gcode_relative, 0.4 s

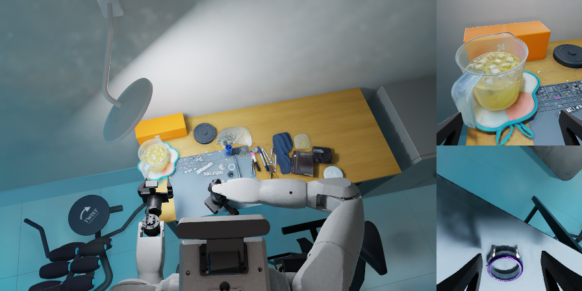R 369 -11 25, -2 0 -100, -64 77 1, 56. L 459 239 138, 95 -2 -32, -3 -100 -2, 89. Camera 45 14 1327, 43 -3 -90, -6 -100 0

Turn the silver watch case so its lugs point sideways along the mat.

T1 G91 G1 X-0.2 Y-1.7 Z-8.8 A0.0 B-0.4 C-0.1 S57.1
